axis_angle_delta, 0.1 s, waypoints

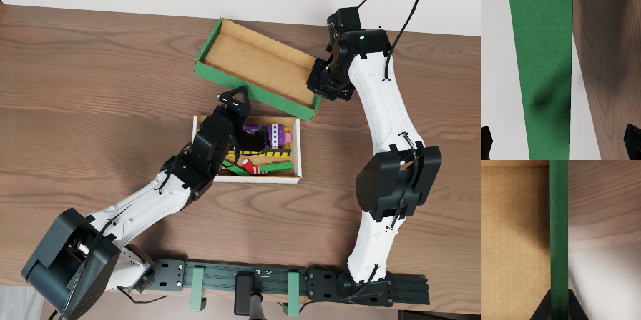R 448 -150 157, 17 12 -98, -29 -94 -16, 8. L 378 46 202, 90 -27 -35, -29 23 -93, 89. Camera 10 23 925, 31 1 -95, 6 -100 1

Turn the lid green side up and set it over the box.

right position: -0.1 0.0 -0.1; rotation: 0.97 0.10 -0.20 0.1; gripper: 0.0
left position: 1.6 0.5 0.7; rotation: 0.39 -0.84 0.39 3.7; gripper: 8.9
